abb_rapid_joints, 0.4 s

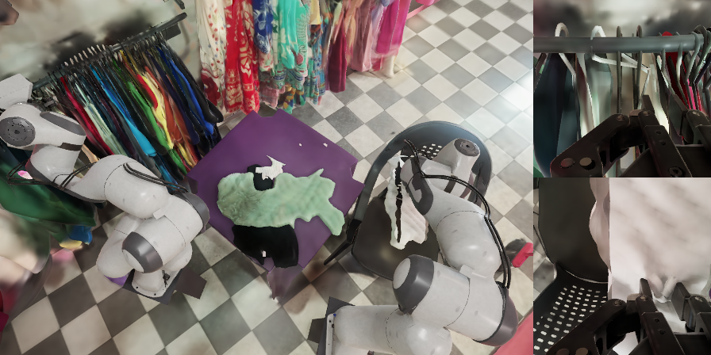R joints 20 -4 -29 -130 -4 126 -15, 501 -485 224, -1 -1 -100, -13 99 -1, 25. L joints 86 -53 -23 -148 -48 148 -144, 260 803 521, 48 67 -56, 81 -59 0, 22. Camera -97 -93 1292, 41 14 -90, 32 -95 0
T_ROB_R: MoveAbsJ [20.0,-4.1,-29.1,-129.8,-4.2,126.4,-15.1], vmax, fine, tool0;
T_ROB_R: g_MoveTo 24.7;
T_ROB_L: MoveAbsJ [86.1,-52.9,-22.9,-148.1,-48.0,147.8,-143.8], vmax, fine, tool0;
T_ROB_L: g_MoveTo 21.9;

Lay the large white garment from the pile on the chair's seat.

T_ROB_R: MoveAbsJ [16.5,12.1,-28.6,-135.4,9.0,145.9,-21.5], vmax, fine, tool0;
T_ROB_R: g_MoveTo 0.3;
T_ROB_L: MoveAbsJ [87.6,-52.7,-23.3,-148.0,-47.0,147.0,-144.5], vmax, fine, tool0;
T_ROB_L: g_MoveTo 21.6;
